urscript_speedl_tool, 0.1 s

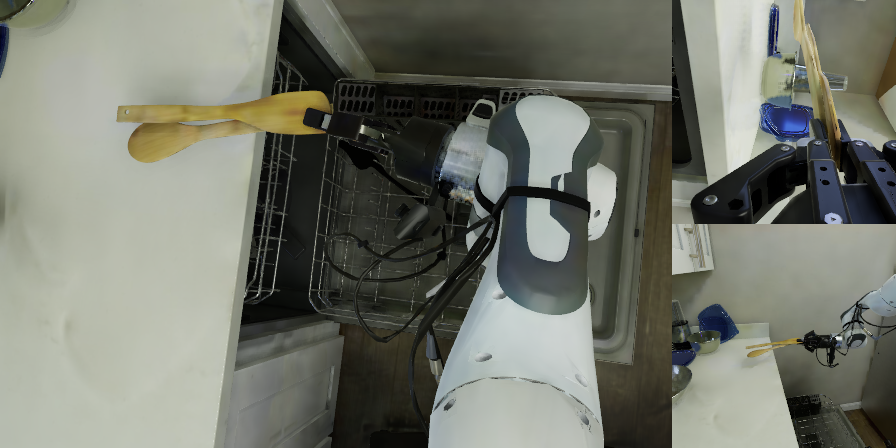R -218 743 199, -94 5 34, -8 -99 -8, 11. Camera 856, -25 96 9, 97 25 0

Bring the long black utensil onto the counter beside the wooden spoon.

speedl(in_tool([0.022, -0.035, 0.014, -0.05, -0.11, 0.08]), a=5)
rq_move(254)
